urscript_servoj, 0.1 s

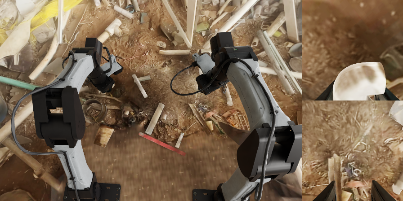R joints 8 109 96 -68 -4 -24, 388 -161 126, 13 10 -99, 54 -84 -1, 38. L joints 2 122 92 -57 4 42, 417 238 27, 6 -6 -100, -64 -77 1, 43. Camera 49 17 801, 38 3 -93, 6 -100 -1
servoj([0.1411, 1.9001, 1.6703, -1.1930, -0.0746, -0.4189]) # right
rq_move(156) # right
servoj([0.0421, 2.1256, 1.6092, -0.9930, 0.0623, 0.7325]) # left
rq_move(143) # left

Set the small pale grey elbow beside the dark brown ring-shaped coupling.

rq_move(154) # right
servoj([0.0529, 2.1256, 1.5860, -0.9586, 0.0764, 0.7478]) # left
rq_move(255) # left
